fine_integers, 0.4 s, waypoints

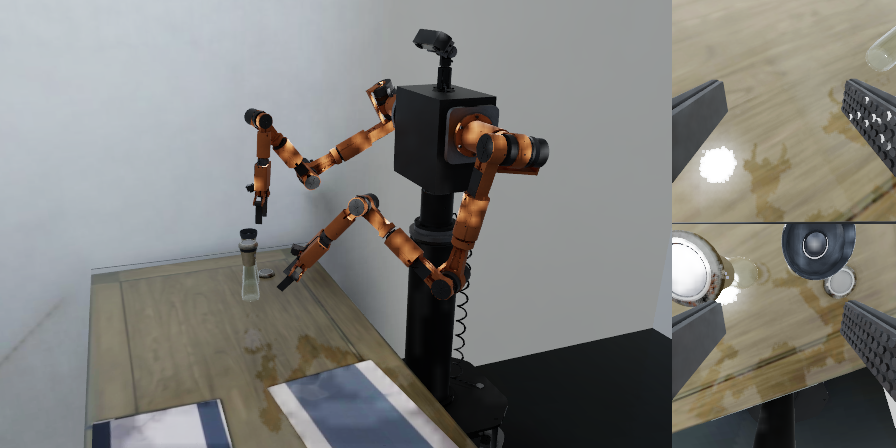R 496 -275 246, 8 0 -100, -41 -91 -3, 72. L 516 60 175, 54 -38 -75, -47 -88 11, 73. Camera 940 1680 956, -32 -88 -34, -94 34 0
49576,-27511,24568,-30495,6597,-1141,7188,51581,5968,17482,26388,-6050,9559,7260

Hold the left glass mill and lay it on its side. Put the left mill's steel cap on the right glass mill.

54602,-22169,24043,-30104,8852,-164,7188,51727,-10797,14755,22009,-8480,13505,7260
